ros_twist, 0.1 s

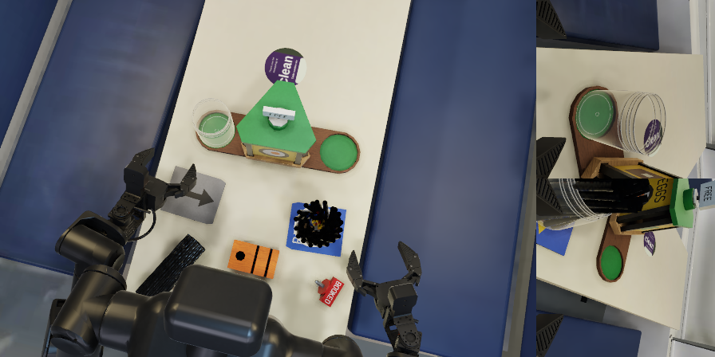R 258 -303 142, 78 34 -53, 39 -92 0, 108. L 373 232 90, 79 -13 -59, -16 -99 0, 108. Camera 166 -68 1259, 17 4 -98, 22 -98 -1

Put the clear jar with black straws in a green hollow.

right_twist: {linear: {x: -0.022, y: 0.099, z: 0.031}, angular: {x: 0.04, y: -0.15, z: 0.36}}
right_gripper: {position: 0.108}
left_twist: {linear: {x: 0.000, y: 0.000, z: 0.000}, angular: {x: 0.00, y: 0.00, z: 0.00}}
left_gripper: {position: 0.108}
